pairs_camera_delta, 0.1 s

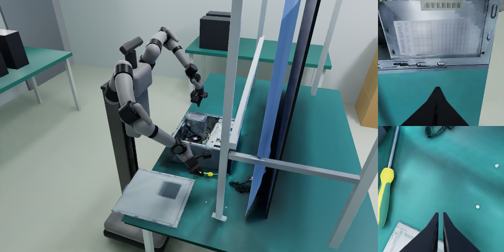R 67 253 1467, 55 69 48, 15 48 -87, 5. L 65 -137 1862, -2 82 57, -94 -21 28, 0. Camera 1153, 0 -83 -56

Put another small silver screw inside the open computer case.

R: position x=-1 y=+19 z=-16 rotation rx=+2.1 ry=+4.4 rz=+3.3 grip=+41 | L: position x=+0 y=+0 z=+0 rotation rx=+0.0 ry=-0.1 rz=-0.1
